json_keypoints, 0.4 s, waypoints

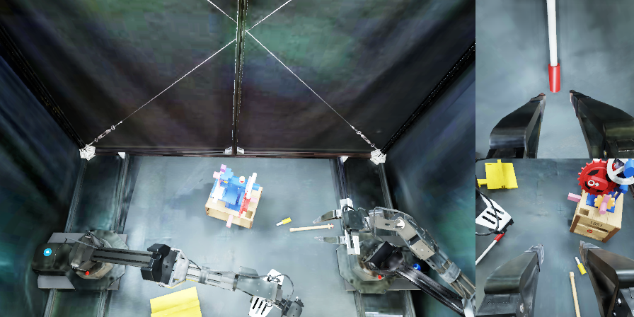R 48 -243 269, 3 86 -51, 99 4 11, 39. L -110 -91 43, 2 3 -100, -87 50 -1, 26. Camera -214 21 1231, 45 -3 -89, 0 -100 3
{"right": {"points": [45.0, -345.5, 330.7, 18.9, -243.6, 265.9, 77.3, -241.5, 272.4]}, "left": {"points": [-112.3, -94.3, 162.8, -129.4, -79.4, 42.7, -89.7, -102.3, 43.0]}}

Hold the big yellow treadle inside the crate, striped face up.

{"right": {"points": [45.0, -345.3, 330.7, 18.3, -243.3, 265.9, 78.3, -241.3, 272.5]}, "left": {"points": [-109.2, -94.6, 166.7, -126.7, -80.2, 46.6, -86.7, -103.2, 46.9]}}
